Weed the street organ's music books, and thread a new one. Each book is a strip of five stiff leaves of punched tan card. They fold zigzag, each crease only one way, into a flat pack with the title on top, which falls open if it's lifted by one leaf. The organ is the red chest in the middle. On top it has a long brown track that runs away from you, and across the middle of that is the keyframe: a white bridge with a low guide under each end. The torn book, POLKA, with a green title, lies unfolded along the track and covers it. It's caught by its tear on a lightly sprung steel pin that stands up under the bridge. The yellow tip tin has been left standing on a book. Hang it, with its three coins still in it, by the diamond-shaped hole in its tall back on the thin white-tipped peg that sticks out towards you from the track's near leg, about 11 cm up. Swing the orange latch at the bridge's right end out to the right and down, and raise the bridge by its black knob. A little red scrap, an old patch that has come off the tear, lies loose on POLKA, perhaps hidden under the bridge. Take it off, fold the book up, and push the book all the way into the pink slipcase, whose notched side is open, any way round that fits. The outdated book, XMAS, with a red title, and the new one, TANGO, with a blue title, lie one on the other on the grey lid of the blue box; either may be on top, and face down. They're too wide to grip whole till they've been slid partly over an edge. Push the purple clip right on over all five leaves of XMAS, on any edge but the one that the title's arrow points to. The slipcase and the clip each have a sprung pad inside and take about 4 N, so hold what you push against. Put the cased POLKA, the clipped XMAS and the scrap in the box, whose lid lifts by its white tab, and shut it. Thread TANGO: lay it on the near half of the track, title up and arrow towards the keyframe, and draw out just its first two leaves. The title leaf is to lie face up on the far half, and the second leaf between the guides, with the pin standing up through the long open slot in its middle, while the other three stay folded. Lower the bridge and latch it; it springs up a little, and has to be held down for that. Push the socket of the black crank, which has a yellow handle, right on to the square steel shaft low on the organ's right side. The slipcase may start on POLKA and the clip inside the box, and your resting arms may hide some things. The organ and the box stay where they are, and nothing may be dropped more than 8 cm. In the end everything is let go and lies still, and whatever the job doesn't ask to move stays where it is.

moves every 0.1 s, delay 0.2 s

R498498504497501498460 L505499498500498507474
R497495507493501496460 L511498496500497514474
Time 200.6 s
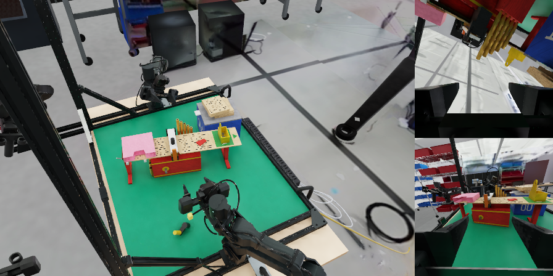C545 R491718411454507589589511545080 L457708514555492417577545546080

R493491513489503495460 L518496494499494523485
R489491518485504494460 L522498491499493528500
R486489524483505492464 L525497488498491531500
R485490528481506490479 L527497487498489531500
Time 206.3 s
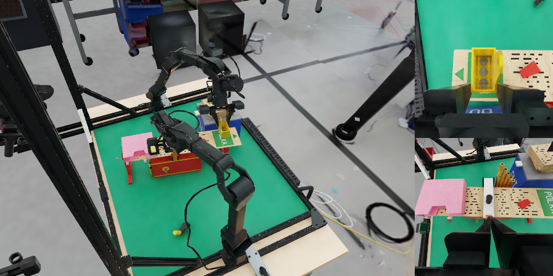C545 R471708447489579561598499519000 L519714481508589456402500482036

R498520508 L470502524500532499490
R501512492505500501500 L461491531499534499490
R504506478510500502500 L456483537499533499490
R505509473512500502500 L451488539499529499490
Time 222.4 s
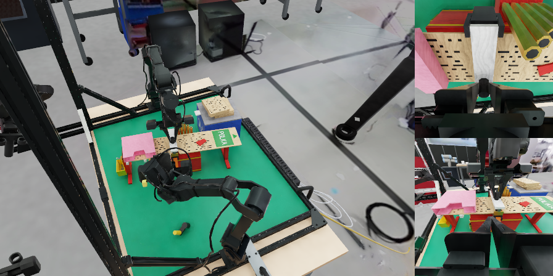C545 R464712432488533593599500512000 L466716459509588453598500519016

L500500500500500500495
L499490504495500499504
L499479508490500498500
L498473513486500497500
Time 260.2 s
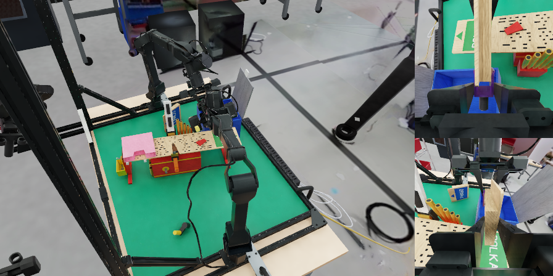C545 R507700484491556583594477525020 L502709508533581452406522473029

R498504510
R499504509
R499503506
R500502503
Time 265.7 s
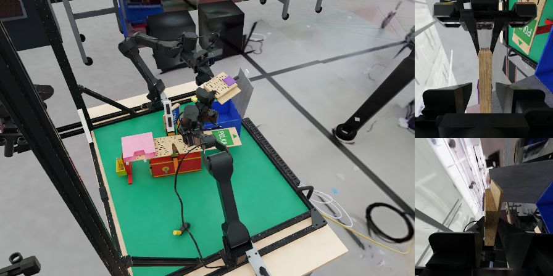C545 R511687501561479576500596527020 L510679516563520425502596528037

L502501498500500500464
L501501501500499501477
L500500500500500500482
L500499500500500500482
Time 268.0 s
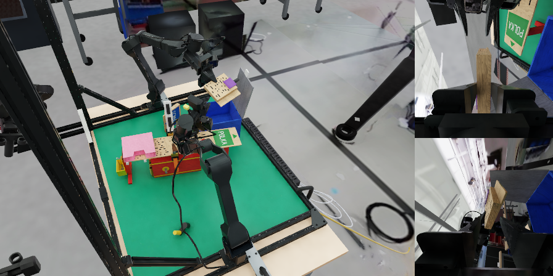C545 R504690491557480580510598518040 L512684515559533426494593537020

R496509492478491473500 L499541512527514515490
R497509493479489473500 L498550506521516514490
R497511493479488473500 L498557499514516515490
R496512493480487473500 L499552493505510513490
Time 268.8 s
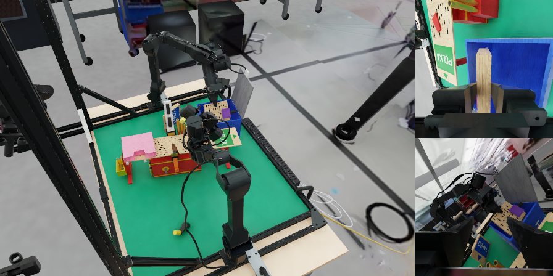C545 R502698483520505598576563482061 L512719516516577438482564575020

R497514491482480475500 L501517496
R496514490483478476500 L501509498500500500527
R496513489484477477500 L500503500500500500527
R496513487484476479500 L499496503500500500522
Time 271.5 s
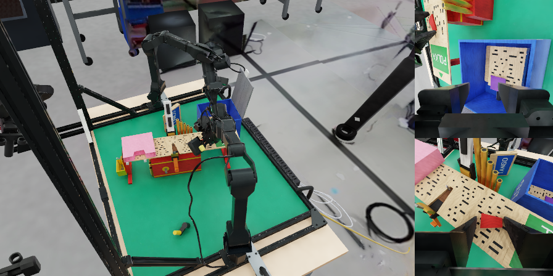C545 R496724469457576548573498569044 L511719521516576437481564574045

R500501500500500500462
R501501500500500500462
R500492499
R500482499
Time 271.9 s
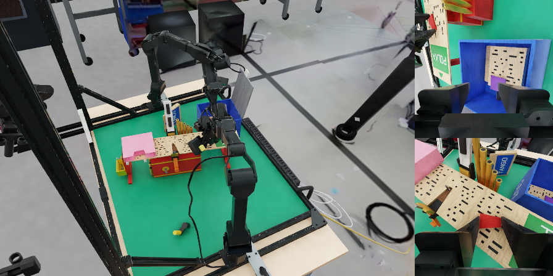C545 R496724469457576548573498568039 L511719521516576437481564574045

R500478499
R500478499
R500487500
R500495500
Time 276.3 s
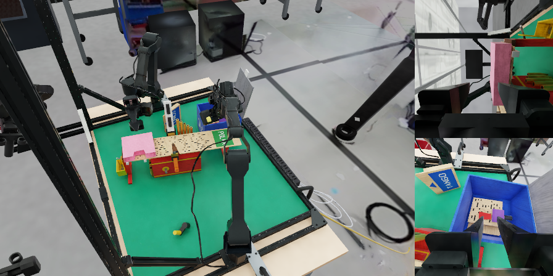C545 R516721507483574565591486540023 L427711478524502403500600502045

R534485473517470484500
R535489475521472485500
R534493475523474485500
R531499477526478485500
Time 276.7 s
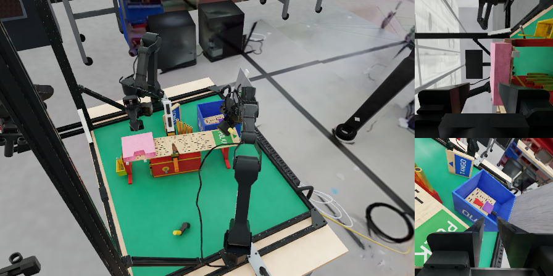C545 R529714496470565569562458566022 L427711478524502403500600502045

R529504478529481485500
R522508479531484487500
R516511479530487488500
R509513478528491489500
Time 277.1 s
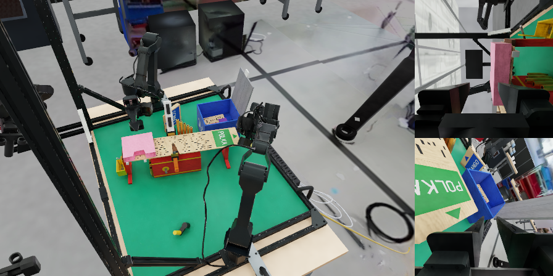C545 R540715486458545579531425559022 L427711478524502403500600502045

R505513476526493490500
R499512474523494491500
R496511472521495492500
R492509470519497493500
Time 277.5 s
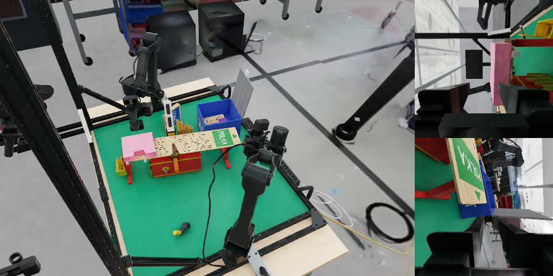C545 R544720476452520585514405529022 L427711478524502403500600502045

R489508469518498493500
R490505474513499494500
R492501479510499495500
R496499489505500498500
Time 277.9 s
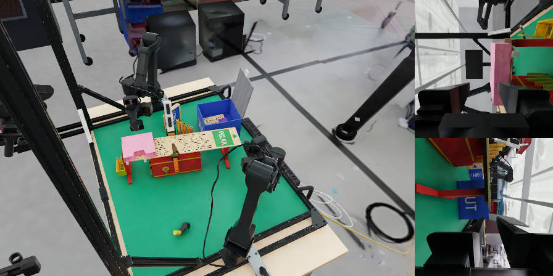C545 R540724464449502586503400505022 L427711478524502403500600502045

R499499497
R501498501
R500498501
R500498501
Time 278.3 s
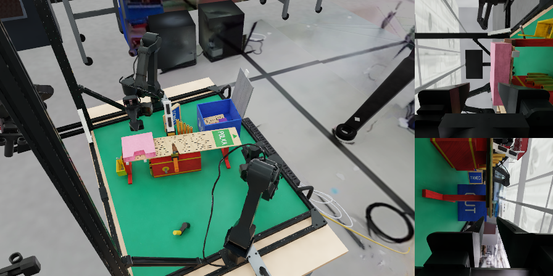C545 R538725460449499586501400499022 L427711478524502403500600502045

hold
hold
hold
R501498500
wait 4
R495499508
R489498515
R488499518
R491500517
R495501510500500500477
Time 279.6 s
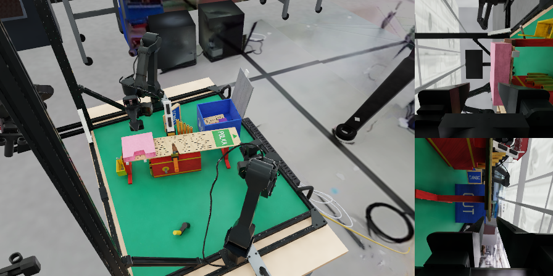C545 R536724463449498586501400498022 L427711478524502403500600502045

R498501503500500500477
R500501500500500500489
hold
hold
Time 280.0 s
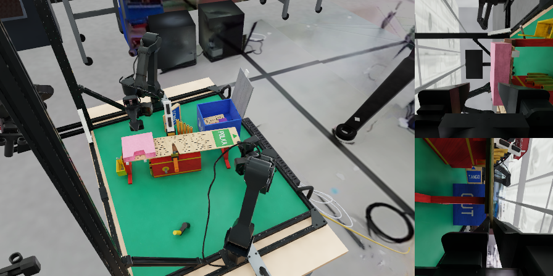C545 R534724467449498586501400499004 L427711478524502403500600502045

hold
R499491499
R498482499
R495475499
R492472498
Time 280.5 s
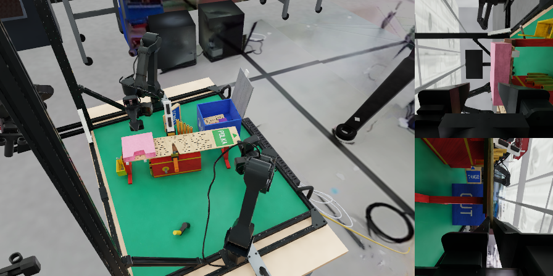C545 R534722467449498586501400499004 L427711478524502403500600502045

R486470497
R482469497
R476471495
R474474494
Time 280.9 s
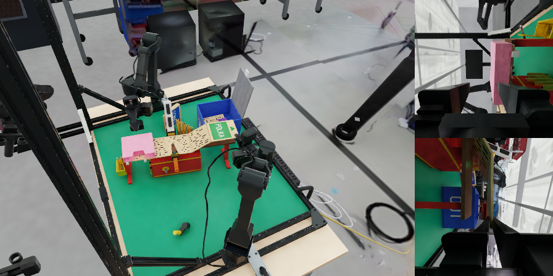C545 R529711466449499586501400499004 L427711478524502403500600502045

R470481494
R467486494
R465491493
R464497493500501501496
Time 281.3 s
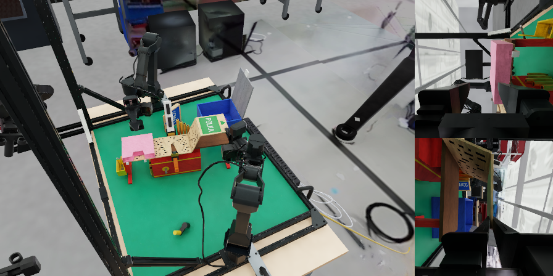C545 R518701464448499586500400499004 L427711478524502403500600502045

R465504493
R466509493
R469515494
R473521495
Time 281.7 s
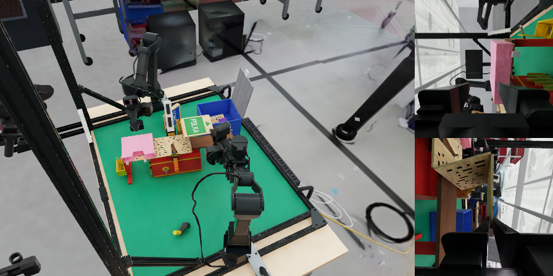C545 R503701461448499586500400499004 L427711478524502403500600502045

R478525496
R482525497
R488524498
R492522498500500501496
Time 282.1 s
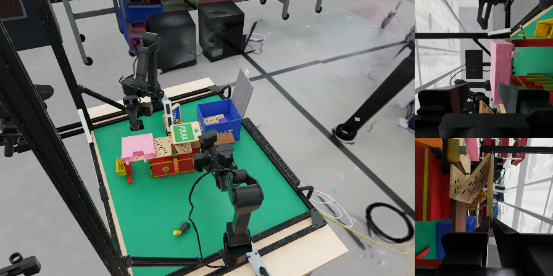C545 R492709459448499586500400499004 L427711478524502403500600502045

R496518499
R498516500
R499514500
R499514500
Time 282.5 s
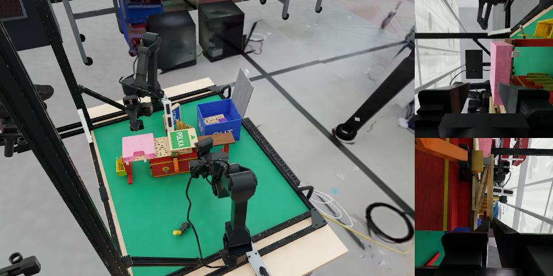C545 R489718458448498586501400498004 L427711478524502403500600502045

R500508500500500500514
R500503500500500500512
R500500500500500500510
hold
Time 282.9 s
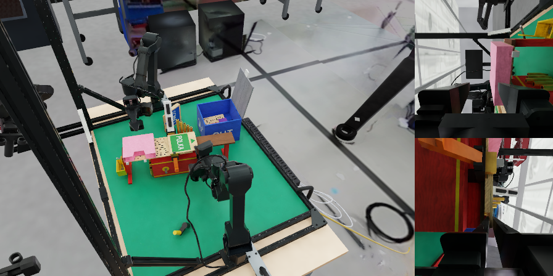C545 R489722458448498586501400498010 L427711478524502403500600502045

hold
hold
R504501493
R508501486
R511500484
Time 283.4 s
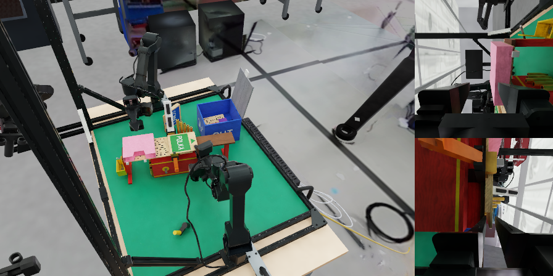C545 R489722458448498586501400498015 L427711478524502403500600502045

R510499485
R506500491
R502500497
hold
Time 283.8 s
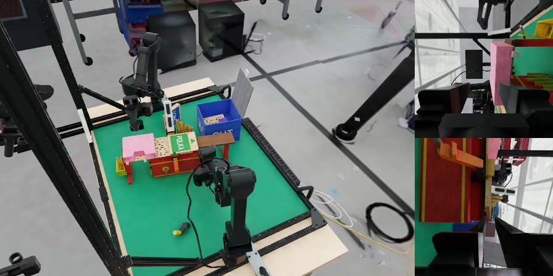C545 R493722452449498586501400498015 L427711478524502403500600502045

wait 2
R491498495501502499500
R482496489502503499500
R473494484503505499500
R467492482504506499500
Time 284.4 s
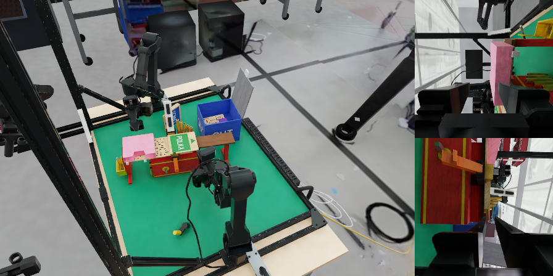C545 R490722450449498586500400498015 L427711478524502403500600502045

R460490483504508500500
R458490486504509500500
R452490488503508500500
R448491489502508500500
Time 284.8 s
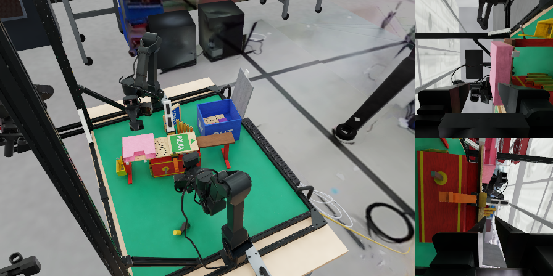C545 R476718444457494590498400492015 L427711478524502403500600502045

R444494490499508501500
R444495491496508502500
R447499495495507502500
R450503498496506503500
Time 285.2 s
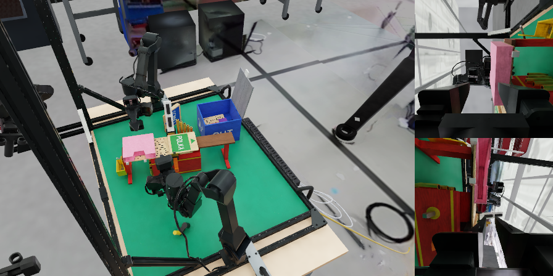C545 R454715439467492594497400491015 L427711478524502403500600502045

R462505501497504503500
R472507503498503503500
R486505503
R496501500
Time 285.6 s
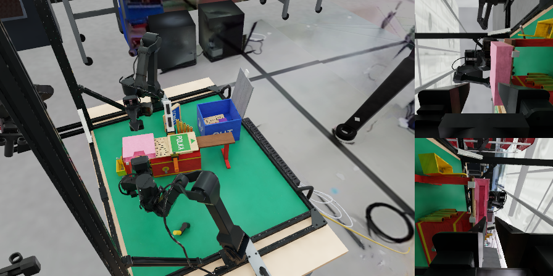C545 R436716439474496596500400496015 L427711478524502403500600502045

R501500500
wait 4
R497499509499503500500
R494498519497506501500
R494499522498505500500
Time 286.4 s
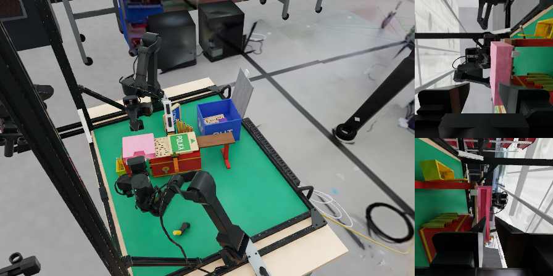C545 R434717440475496597501400496015 L427711478524502403500600502045

R496501520
R497500518
R496499518
R498500511500500500484
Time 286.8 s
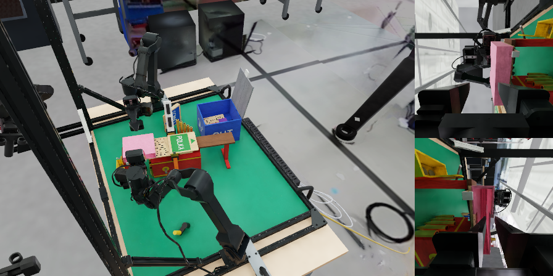C545 R432717448481498598501400498015 L427711478524502403500600502045

R499501504500500500484
R499501499500500500494
hold
hold
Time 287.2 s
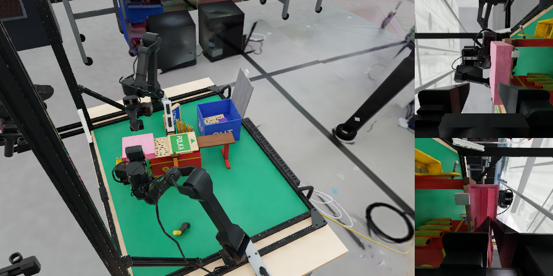C545 R431717452481498598501400498003 L427711478524502403500600502045

hold
R500491500
R500482500
R500477500
R500478500
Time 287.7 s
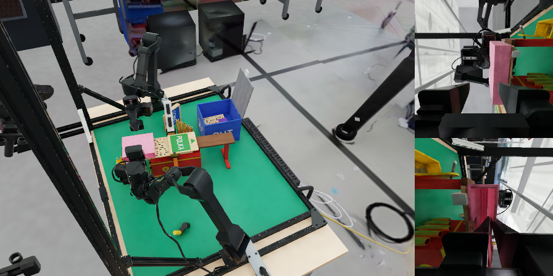C545 R431715452481498598501400498003 L427711478524502403500600502045

R500487500
R500496500
hold
hold
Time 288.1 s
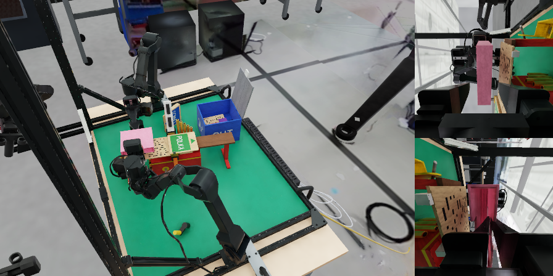C545 R431708452481498598501400498003 L427711478524502403500600502045

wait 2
L502501492500502500500
L504500483498503499500
L505500479498503499500
L505500479498503499500
L505500481
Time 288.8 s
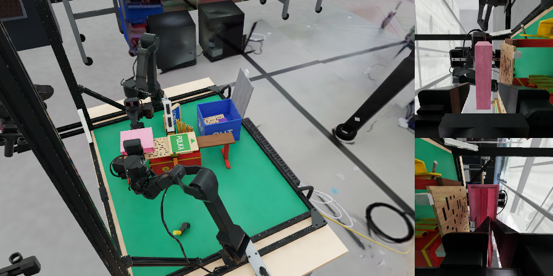C545 R431708452481498598501400498003 L428712474522501402500600501045

L503500483
L501500491500500500460
L501500497500500500460
L500500500500500500469
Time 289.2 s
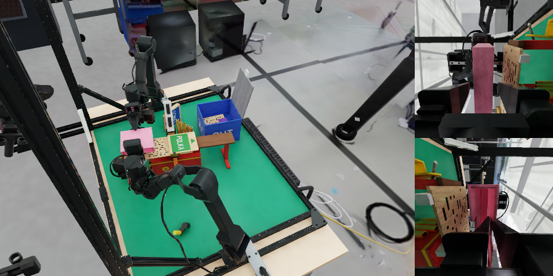C545 R431708452481498598501400498003 L430712467520500402501600500039

L500500500500500500473
L500500500500500500473
L501500500500500500473
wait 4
R500499500500500500514
R500500500500500500511
R500501500500500500508
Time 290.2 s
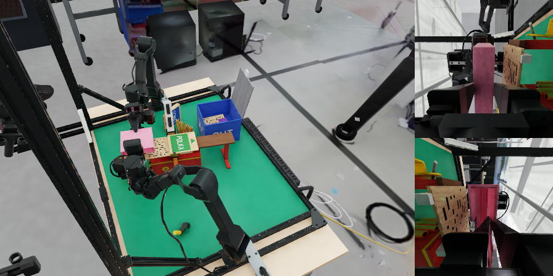C545 R431708452481498598501400498004 L430712467520500402501600500029

hold
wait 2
R503502485
R506501471
R516504465
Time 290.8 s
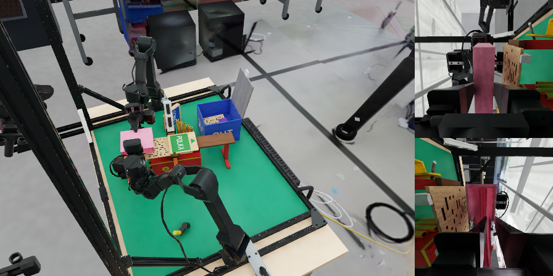C545 R431708451481498598501400498013 L430712467520500402501600500029

R526507468501500500500
R544515483503500500514
R557519495504500500514
R563520504503501499509
